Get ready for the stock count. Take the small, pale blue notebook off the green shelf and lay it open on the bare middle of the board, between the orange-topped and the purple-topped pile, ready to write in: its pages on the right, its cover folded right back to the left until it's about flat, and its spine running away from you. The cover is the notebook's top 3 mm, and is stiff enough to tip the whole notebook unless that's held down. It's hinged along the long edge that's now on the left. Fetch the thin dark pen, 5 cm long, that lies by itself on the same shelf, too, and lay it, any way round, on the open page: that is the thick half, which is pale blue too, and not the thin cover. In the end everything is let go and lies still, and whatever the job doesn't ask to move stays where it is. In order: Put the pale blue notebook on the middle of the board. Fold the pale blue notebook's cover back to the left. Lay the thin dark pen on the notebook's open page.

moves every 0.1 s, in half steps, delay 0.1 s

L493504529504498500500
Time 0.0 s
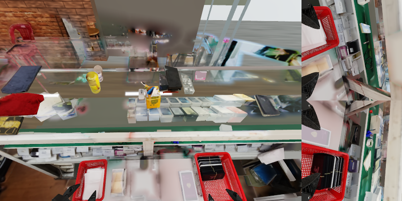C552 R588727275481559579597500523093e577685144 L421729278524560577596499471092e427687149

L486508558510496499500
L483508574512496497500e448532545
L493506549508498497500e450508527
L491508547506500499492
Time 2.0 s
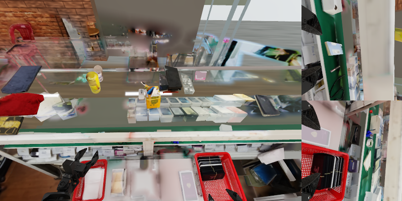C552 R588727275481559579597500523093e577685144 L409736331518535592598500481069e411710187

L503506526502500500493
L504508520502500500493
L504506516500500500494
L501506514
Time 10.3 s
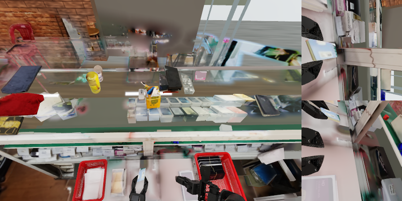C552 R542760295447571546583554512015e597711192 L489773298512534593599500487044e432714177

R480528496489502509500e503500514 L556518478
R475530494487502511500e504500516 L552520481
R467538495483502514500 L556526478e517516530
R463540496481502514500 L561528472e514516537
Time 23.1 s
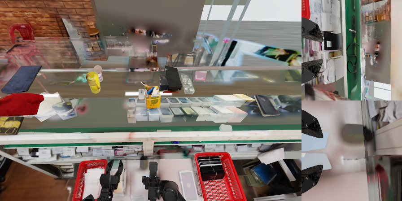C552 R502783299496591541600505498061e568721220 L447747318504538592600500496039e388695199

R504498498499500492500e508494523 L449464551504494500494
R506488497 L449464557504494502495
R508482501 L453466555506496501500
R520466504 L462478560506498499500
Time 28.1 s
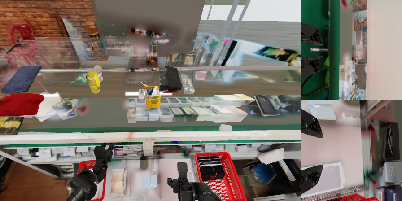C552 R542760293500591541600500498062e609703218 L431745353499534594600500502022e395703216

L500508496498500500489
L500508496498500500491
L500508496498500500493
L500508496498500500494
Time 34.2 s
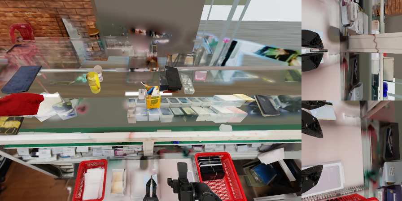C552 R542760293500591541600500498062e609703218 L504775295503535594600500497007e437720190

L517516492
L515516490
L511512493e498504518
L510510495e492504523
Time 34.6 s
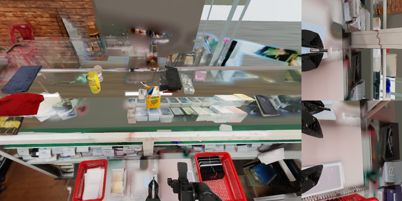C552 R542760293500591541600500498062e609703218 L507778293503535594600500497007e438720192

L506510497
L502512498
L500514498
L502510498
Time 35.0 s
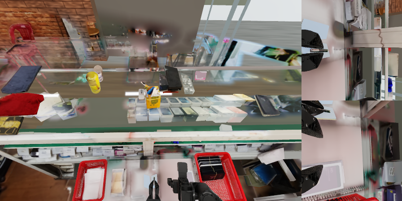C552 R542760293500591541600500498062e609703218 L508779293503535594600500497007e438721195

L502508498e490502519
L502508498e488502523
L502504500
hold
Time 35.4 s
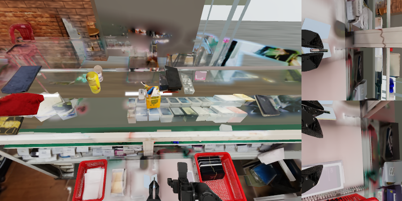C552 R542760293500591541600500498062e609703218 L508781293503535594600500497007e437721198

hold
hold
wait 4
L500500500500502500516
L500500500500502500516
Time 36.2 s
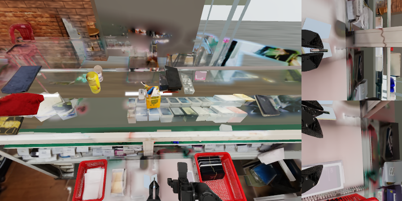C552 R542760293500591541600500498062e609703218 L508781293503535594600500496008e437721198

L500498502500500500513
L502498502500500500505
hold
hold
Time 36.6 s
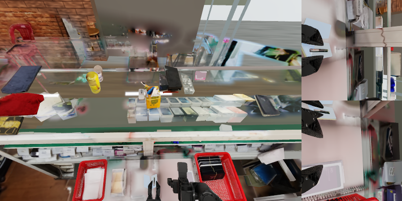C552 R542760293500591541600500498062e609703218 L508781293504535594600500496021e437721198

hold
L500486496
L499472492
L483454488
L467442487
L445442493
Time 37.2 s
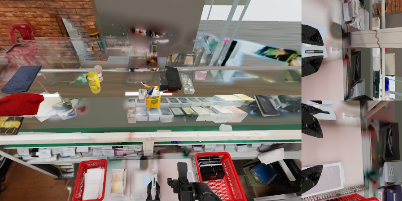C552 R542760293500591541600500498062e609703218 L507774292504535594600501496021e432720197

L432448499
L432460503
L446470503
L458478504
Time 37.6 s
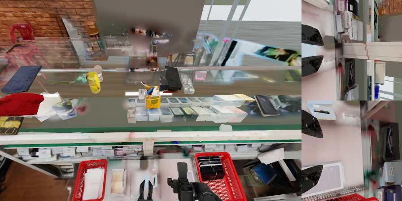C552 R542760293500591541600500498062e609703218 L495765291504535594600500496021e419716195

L466484503
L472488503
L478492500
L482494500
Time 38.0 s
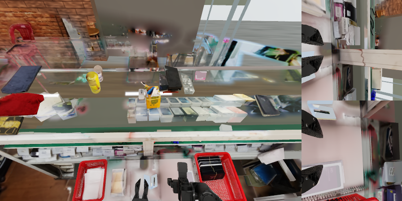C552 R542760293500591541600500498062e609703218 L489762292504535594600500496021e413714194

L486494499
L488494501
L488496501
L488496501
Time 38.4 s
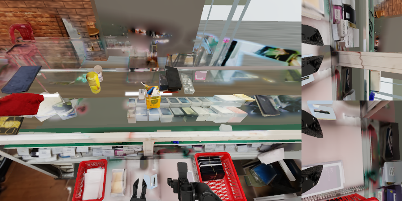C552 R542760293500591541600500498062e609703218 L487760292504535594600500496021e411713194

L490496501e495494488
L492496501e497496488
L494498501
hold
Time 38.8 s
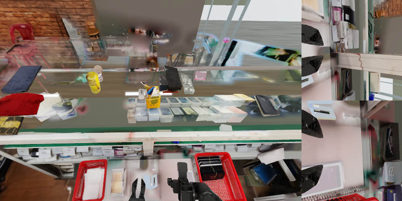C552 R542760293500591541600500498062e609703218 L485760292504535594600500496021e410712193

hold
hold
hold
hold
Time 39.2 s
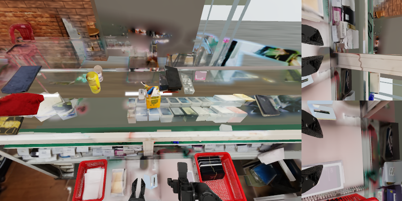C552 R542760293500591541600500498062e609703218 L485760292504535594600500496021e410712193

hold
hold
hold
hold
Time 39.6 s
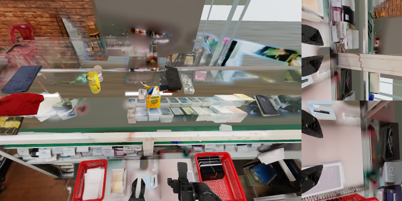C552 R542760293500591541600500498062e609703218 L485760292504535594600500496021e410712193

hold
hold
hold
hold
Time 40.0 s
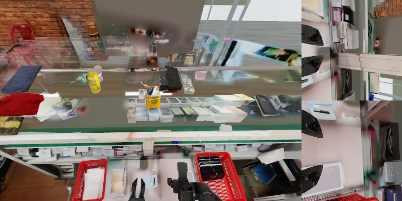C552 R542760293500591541600500498062e609703218 L485760292504535594600500496021e410712193

done
